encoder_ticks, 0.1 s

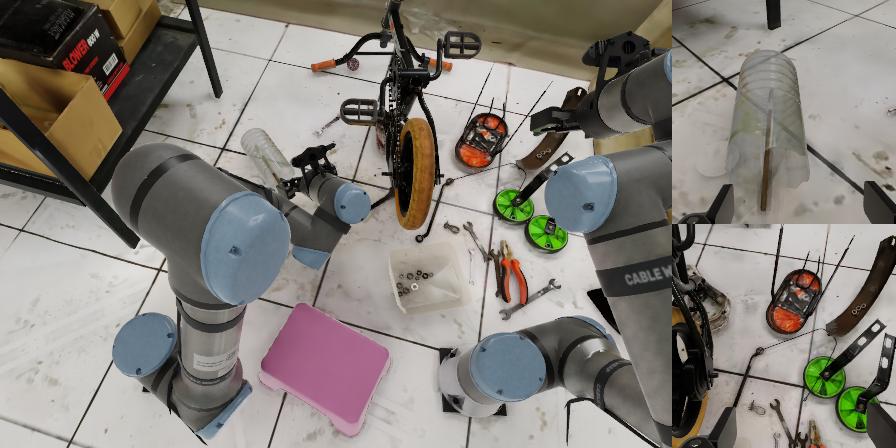R joints -72 -53 -112 -78 81 16, 370 -394 422, 47 -1 -88, -1 -100 1, 87. L joints -122 -113 -129 -3 138 -56, 475 109 93, 64 47 -61, 58 -81 -2, 88. Camera -137 -13 978, 47 1 -88, 6 -100 2
1234,1443,779,1156,2968,2228,87,658,762,584,2013,3613,1406,88

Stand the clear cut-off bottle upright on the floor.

1234,1443,779,1156,2968,2228,87,623,693,609,2030,3658,1345,88
